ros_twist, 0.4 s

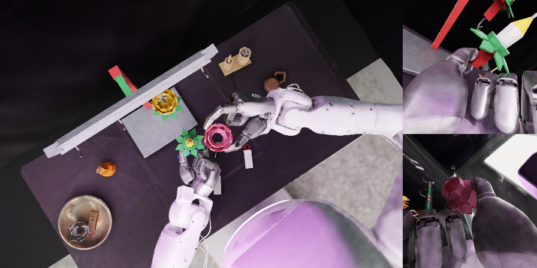R 391 -38 368, -14 99 -2, -97 -14 -18, 58, tips -59 -60 198, -56 -132 199, -27 -77 97, -7 -80 91, 11 -88 81. L 433 27 184, 96 -16 25, -15 -99 -3, 14, tips -45 84 190, -45 107 191, -27 77 97, -6 80 92, 12 87 83. Camera 379 24 1045, 6 -5 -100, -58 -81 0

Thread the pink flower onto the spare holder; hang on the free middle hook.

right_twist: {linear: {x: 0.000, y: 0.000, z: 0.000}, angular: {x: 0.00, y: 0.00, z: 0.00}}
right_gripper: {position: 0.037}
right_thumb: {thumb_x: 0.000, thumb_y: 0.000, thumb_z: 0.000}
right_index: {index_x: 0.000, index_y: 0.000, index_z: 0.000}
right_middle: {middle_x: 0.000, middle_y: 0.000, middle_z: 0.000}
right_ring: {ring_x: 0.000, ring_y: 0.000, ring_z: 0.000}
right_little: {little_x: 0.000, little_y: 0.000, little_z: 0.000}
left_twist: {linear: {x: -0.043, y: -0.093, z: 0.021}, angular: {x: -0.08, y: 0.03, z: -0.45}}
left_gripper: {position: 0.000}
left_thumb: {thumb_x: 0.000, thumb_y: 0.000, thumb_z: 0.000}
left_index: {index_x: 0.000, index_y: 0.000, index_z: 0.000}
left_middle: {middle_x: 0.000, middle_y: 0.000, middle_z: 0.000}
left_ring: {ring_x: 0.000, ring_y: 0.000, ring_z: 0.000}
left_little: {little_x: 0.000, little_y: 0.000, little_z: 0.000}
